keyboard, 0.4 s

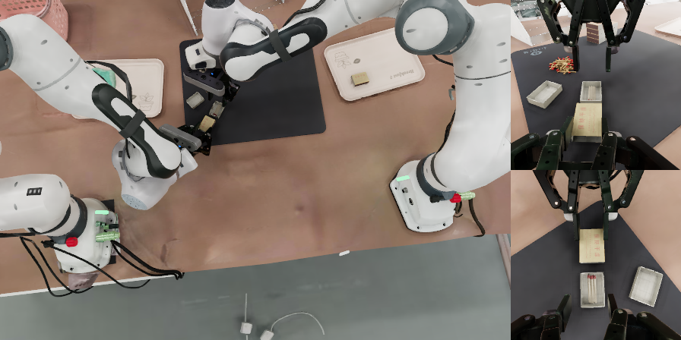R -132 979 484, -13 96 -25, -89 0 45, 48. L -178 1008 397, 39 50 77, 89 0 -45, 37. Camera 1040, -1 97 25, 100 1 0

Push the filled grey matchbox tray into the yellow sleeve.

R> d1 f3 w3 i1 x1 L> f8 x1
